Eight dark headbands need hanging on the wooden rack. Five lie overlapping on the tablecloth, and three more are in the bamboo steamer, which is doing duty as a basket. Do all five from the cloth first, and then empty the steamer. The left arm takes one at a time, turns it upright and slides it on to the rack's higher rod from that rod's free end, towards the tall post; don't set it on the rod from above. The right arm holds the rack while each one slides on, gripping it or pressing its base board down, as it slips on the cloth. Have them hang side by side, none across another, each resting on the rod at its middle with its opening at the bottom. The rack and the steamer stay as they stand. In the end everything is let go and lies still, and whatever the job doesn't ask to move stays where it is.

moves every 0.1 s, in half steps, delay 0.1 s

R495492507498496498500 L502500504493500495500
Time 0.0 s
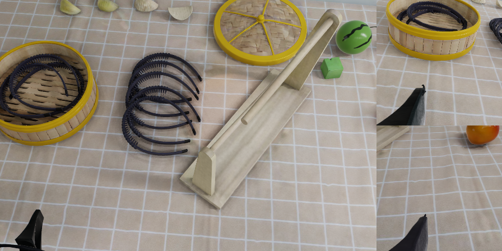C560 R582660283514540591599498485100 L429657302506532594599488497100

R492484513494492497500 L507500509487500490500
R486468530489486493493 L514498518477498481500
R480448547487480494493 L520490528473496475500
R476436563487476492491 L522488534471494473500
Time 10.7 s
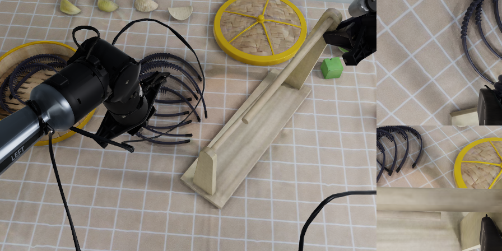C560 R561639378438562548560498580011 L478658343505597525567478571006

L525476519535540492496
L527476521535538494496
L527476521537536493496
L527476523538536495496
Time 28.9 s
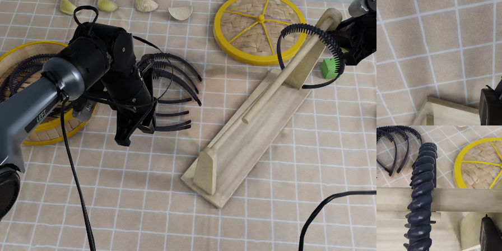C560 R561639378438562549560498580011 L481668345517598498526498597003

L491478505
L491478505
L493482505
L494488503
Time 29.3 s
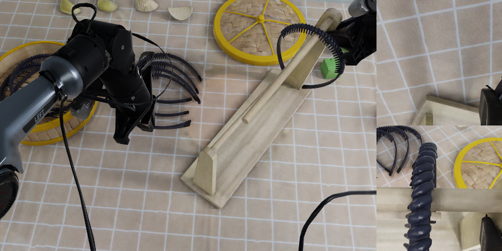C560 R561639378438562549560498580011 L481666346517599499526497597003

L496494502
hold
hold
hold
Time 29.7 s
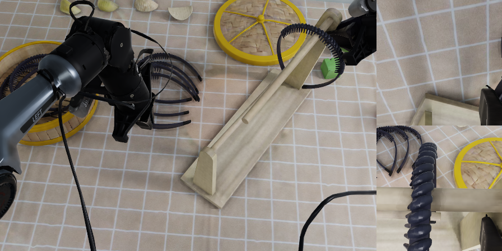C560 R561639378438562549560498580011 L481665346516599499526496597003

hold
L499496506510506501498
L497488512520514502498
L494484519531522502498
L495482523537528504498
L496482521539530505498
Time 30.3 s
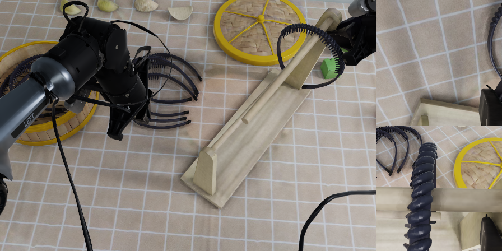C560 R561639378438562549560498580011 L479662348516598509531487594003

L498480520541532505498
L500478520541532507498
L500476520541534507498
L502474518539534509498
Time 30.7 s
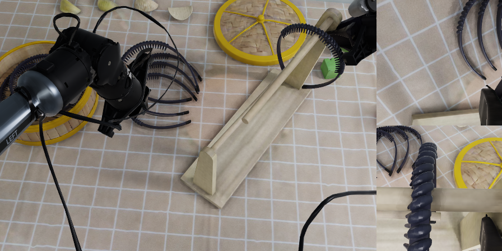C560 R561639378438562549560498580011 L478659351516595527546468583003

L502474516539534509498
L504474514539534509498
L505472511540534511498
L509470507540536511498
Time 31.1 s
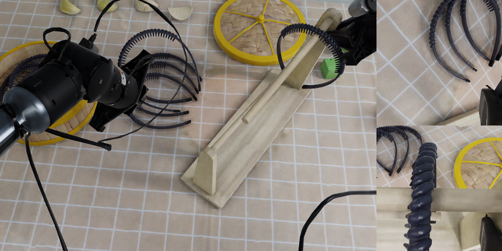C560 R561639378438562549560498580011 L477654353518588544561455565003

L511468505540536511498
L512468501540536511498
L512468499540536513498
L515466494540536513498
